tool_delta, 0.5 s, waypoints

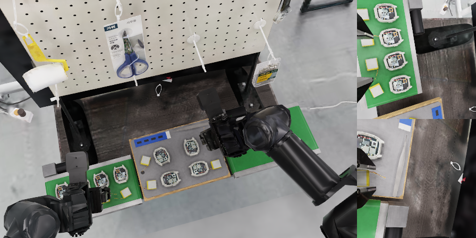R 90 1043 422, -18 91 38, 90 -1 44, 24. L -231 1026 249, -5 91 42, 99 0 11, 56. Camera 1198, 0 91 42, 100 0 0

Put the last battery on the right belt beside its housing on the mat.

R489499523500500500478 L500500500500500500500
